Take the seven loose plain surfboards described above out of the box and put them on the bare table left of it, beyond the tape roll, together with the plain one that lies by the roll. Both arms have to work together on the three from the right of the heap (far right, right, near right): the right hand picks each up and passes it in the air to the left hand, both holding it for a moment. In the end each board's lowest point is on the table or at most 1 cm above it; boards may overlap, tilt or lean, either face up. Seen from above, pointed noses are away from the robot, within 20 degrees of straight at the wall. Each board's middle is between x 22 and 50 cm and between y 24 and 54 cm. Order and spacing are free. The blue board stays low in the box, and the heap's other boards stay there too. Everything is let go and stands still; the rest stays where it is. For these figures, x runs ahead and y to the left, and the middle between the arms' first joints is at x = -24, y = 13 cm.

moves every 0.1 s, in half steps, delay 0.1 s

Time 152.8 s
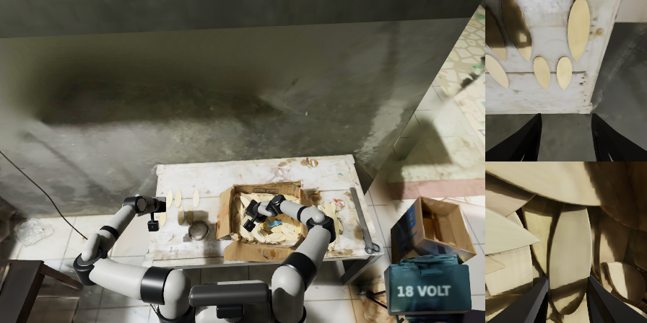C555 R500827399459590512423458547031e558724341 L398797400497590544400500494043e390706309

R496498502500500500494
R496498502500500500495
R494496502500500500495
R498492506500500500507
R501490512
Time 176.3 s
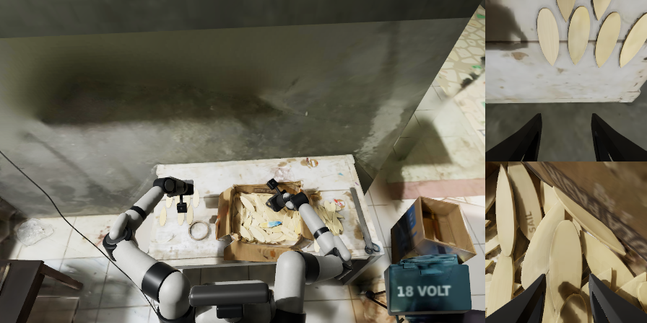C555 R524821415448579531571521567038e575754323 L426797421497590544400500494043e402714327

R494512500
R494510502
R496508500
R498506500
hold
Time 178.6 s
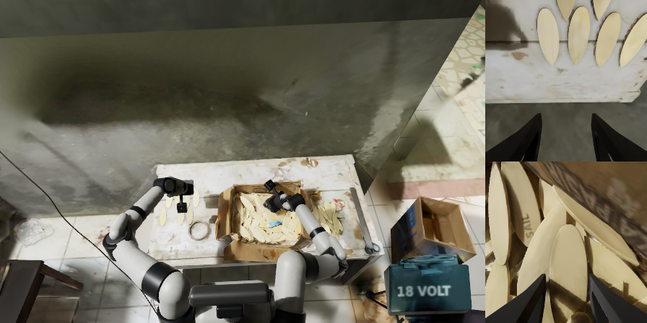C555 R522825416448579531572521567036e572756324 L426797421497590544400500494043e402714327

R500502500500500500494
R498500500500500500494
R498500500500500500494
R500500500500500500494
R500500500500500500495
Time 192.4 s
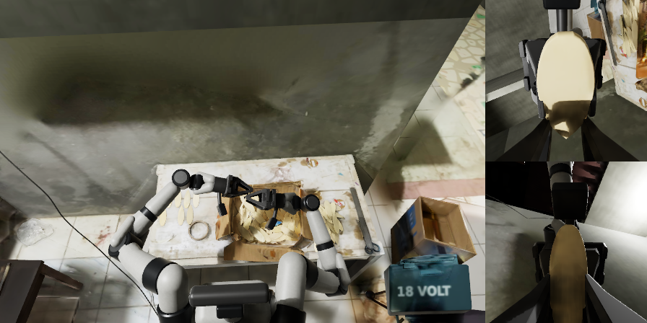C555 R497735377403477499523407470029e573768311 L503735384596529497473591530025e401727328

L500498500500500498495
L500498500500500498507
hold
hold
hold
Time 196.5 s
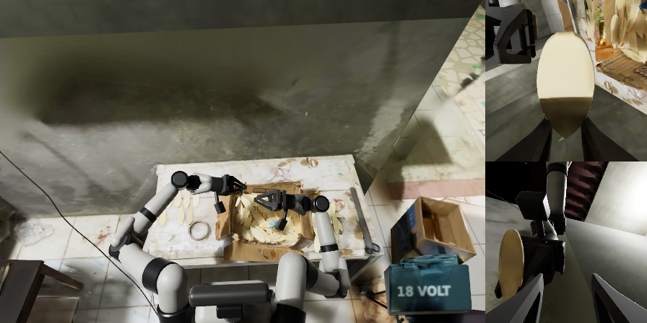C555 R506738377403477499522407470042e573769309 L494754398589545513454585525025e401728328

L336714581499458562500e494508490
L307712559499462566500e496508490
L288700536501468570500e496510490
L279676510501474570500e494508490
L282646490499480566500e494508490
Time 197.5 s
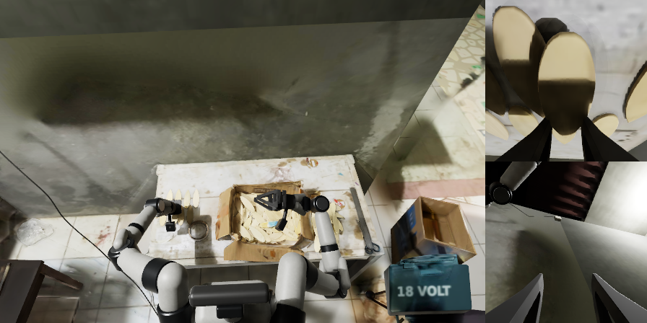C555 R506738377403477499522407470042e573769309 L408828410501592539400504494025e400732324

L488504493
L494504494
L494504496
L494502496
L494502496
L496502496
L496502496
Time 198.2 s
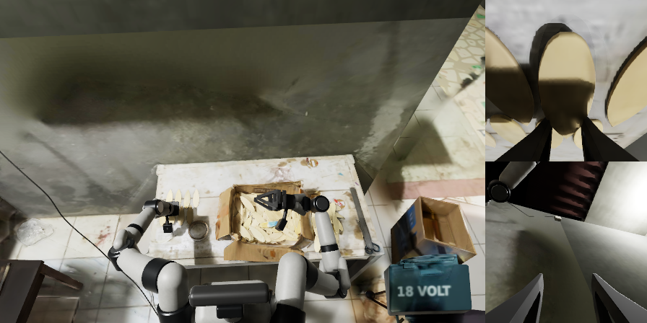C555 R506738377403477499522407470042e573769309 L405829410499592539400501494025e400732324

L496502498
hold
hold
hold
hold
L502500500500500500520
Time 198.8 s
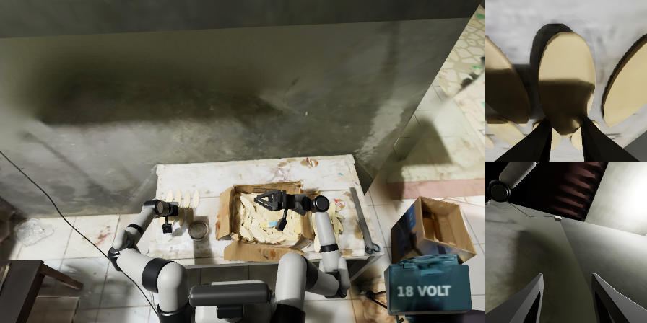C555 R506738377403477499522407470042e573769309 L404830409498592539400500494025e399732324

L502500500500500500520
L502500500500500500512
hold
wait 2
L502472498
L502446498
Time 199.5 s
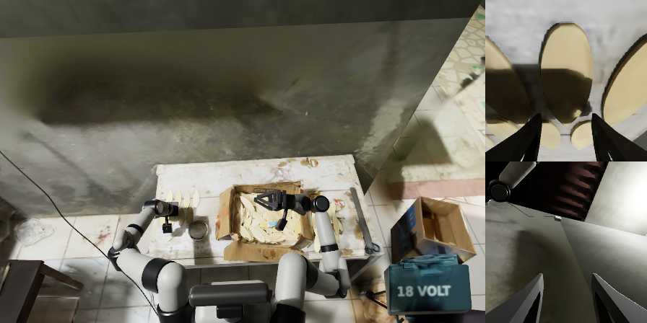C555 R506738377403477499522407470042e573769309 L405829409498592539400500494044e399730323

L502414492
L505398482
L509398470
L507400468
L507414474
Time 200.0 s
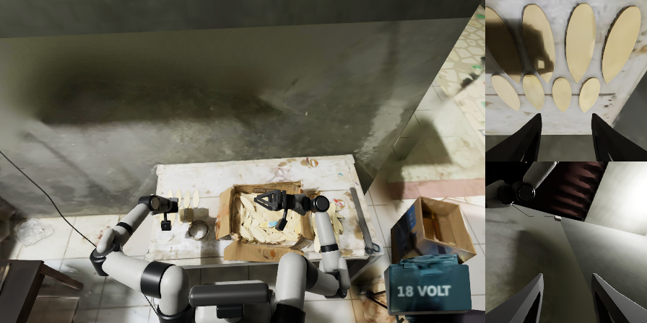C555 R506738377403477499522407470042e573769309 L409809404499592539400501495044e393717317

L505428478
L501462486
L498488492
hold
hold
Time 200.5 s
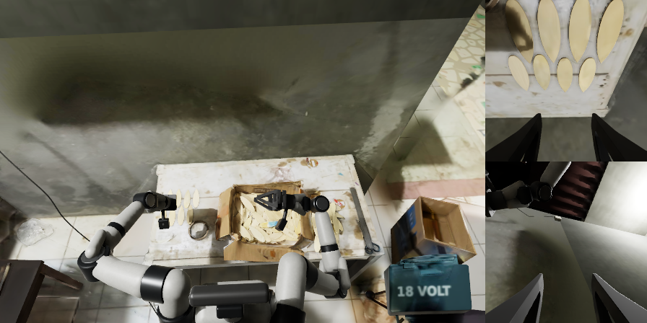C555 R506738377403477499522407470042e573769309 L410797402498592540400500494044e391708312

L500502496
L500502496
hold
hold
hold
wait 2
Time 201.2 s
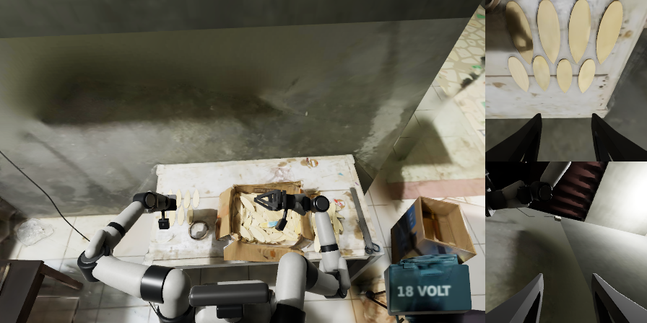C555 R506738377403477499522407470042e573769309 L410797401498592540400500494044e391708311

hold
hold
hold
hold
hold
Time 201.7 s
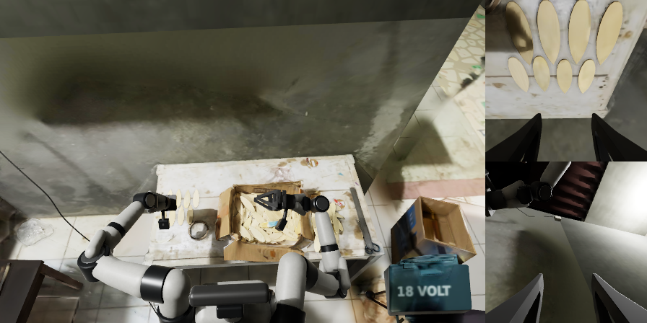C555 R506738377403477499522407470042e573769309 L410797401498592540400500494044e391708311

hold
hold
hold
hold
hold
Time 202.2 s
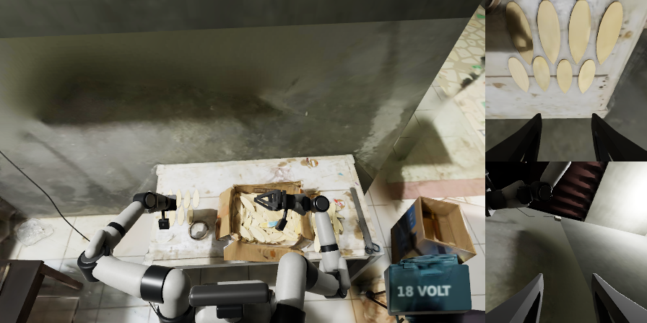C555 R506738377403477499522407470042e573769309 L410797401498592540400500494044e391708311

done
